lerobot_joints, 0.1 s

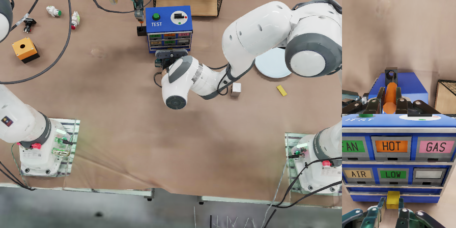R joints 51 43 20 -107 -105 119 142, 386 60 42, 86 9 -51, 11 -99 0, 23. L joints -36 9 -1 -120 -1 130 -133, 455 178 196, 0 0 -100, 99 12 0, 17. Camera -250 19 1061, 34 2 -94, 6 -100 0
{"right_j1.pos": 51.2, "right_j2.pos": 43.4, "right_j3.pos": 20.4, "right_j4.pos": -106.8, "right_j5.pos": -105.2, "right_j6.pos": 119.2, "right_j7.pos": 142.0, "right_grip.pos": 28, "left_j1.pos": -36.1, "left_j2.pos": 9.1, "left_j3.pos": -1.1, "left_j4.pos": -119.6, "left_j5.pos": -1.0, "left_j6.pos": 129.8, "left_j7.pos": -132.8, "left_grip.pos": 21}

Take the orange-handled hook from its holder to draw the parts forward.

{"right_j1.pos": 51.2, "right_j2.pos": 43.4, "right_j3.pos": 20.4, "right_j4.pos": -106.8, "right_j5.pos": -105.2, "right_j6.pos": 119.2, "right_j7.pos": 142.0, "right_grip.pos": 0, "left_j1.pos": -36.1, "left_j2.pos": 7.1, "left_j3.pos": -1.0, "left_j4.pos": -120.5, "left_j5.pos": -0.9, "left_j6.pos": 128.6, "left_j7.pos": -132.8, "left_grip.pos": 0}
